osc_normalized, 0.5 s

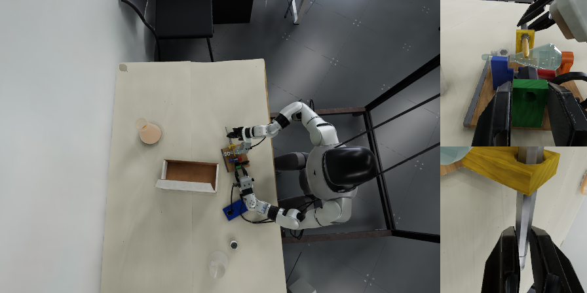R 340 -244 38, 78 -14 -61, 63 10 77, 10. L 314 -85 38, 18 -98 -10, -98 -18 1, 24. Camera 417 89 1143, -2 -25 -97, -100 10 0

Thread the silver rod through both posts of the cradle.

[-0.008, 0.071, 0.001, 0.009, 0.014, 0.009, 1.00, 0.000, 0.000, 0.000, 0.000, 0.000, 0.000, 0.72]
